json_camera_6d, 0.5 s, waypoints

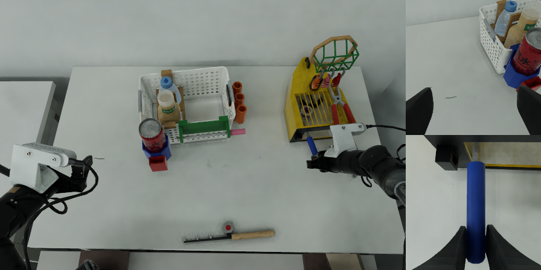R 317 68 845, -19 3 98, 98 -11 19, 16. L -277 48 639, 19 -46 87, 97 19 -12, 76. Camera 854, -3 -44 -90
{"right": {"position": [0.317, 0.068, 0.845], "rotation": [-0.112, -0.994, 0.009, 0.975, -0.108, 0.192], "gripper": 0.016}, "left": {"position": [-0.277, 0.048, 0.639], "rotation": [0.111, -0.866, -0.487, 0.975, 0.190, -0.117], "gripper": 0.076}}

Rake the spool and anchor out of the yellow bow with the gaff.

{"right": {"position": [0.324, 0.064, 0.845], "rotation": [-0.122, -0.992, 0.029, 0.978, -0.115, 0.172], "gripper": 0.000}, "left": {"position": [-0.277, 0.048, 0.639], "rotation": [0.111, -0.866, -0.487, 0.975, 0.190, -0.117], "gripper": 0.076}}
